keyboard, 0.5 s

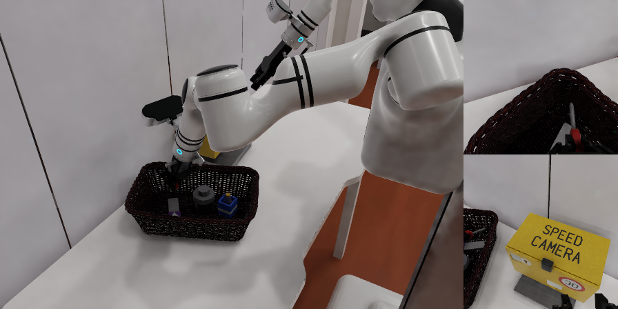R 67 501 1048, -60 80 -1, -2 -1 100, 35. L -139 643 779, -27 91 32, 76 0 65, 10. Camera 731, 0 58 81, 100 0 0

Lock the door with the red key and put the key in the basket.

L> a11 f27 s1 e2 x10
